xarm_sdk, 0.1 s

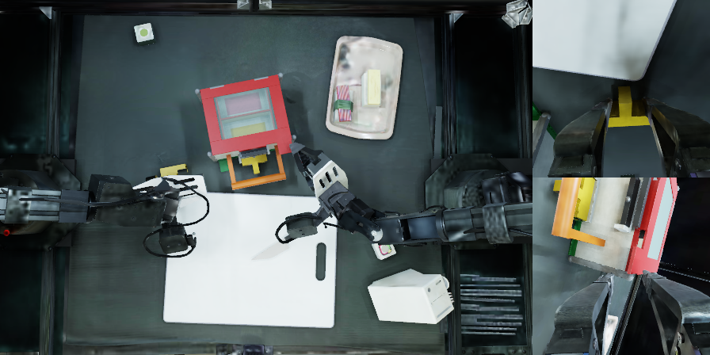R 93 -84 115, 62 59 -52, 38 35 86, 28. L 48 170 17, 23 6 -97, -21 98 1, 29. Camera -4 -6 856, 7 -2 -100, 0 -100 2
right.set_servo_cartesian([93.2, -83.9, 114.5, 121.1, -0.5, 133.1])
right.set_gripper_position(378)
left.set_servo_cartesian([48.3, 170.5, 17.2, 179.7, 13.9, -168.0])
left.set_gripper_position(395)

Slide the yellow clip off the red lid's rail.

right.set_servo_cartesian([103.0, -67.5, 108.1, 120.9, -0.9, 133.4])
right.set_gripper_position(391)
left.set_servo_cartesian([48.3, 170.5, 17.2, 179.7, 13.9, -168.2])
left.set_gripper_position(409)
